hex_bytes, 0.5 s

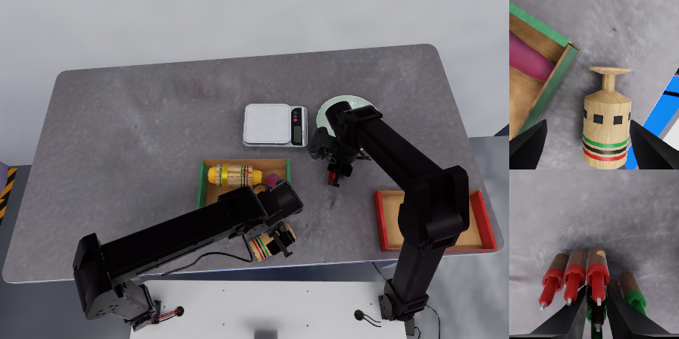R 196 819 361, 3 100 0, 39 -1 92, 16. L 2 753 186, 19 97 16, 51 4 -86, 61. Camera 878, -5 91 41, 100 5 0

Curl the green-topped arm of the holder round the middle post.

8007FF85480B7FD7F8FFF7A988C8117AE5EF8412F3
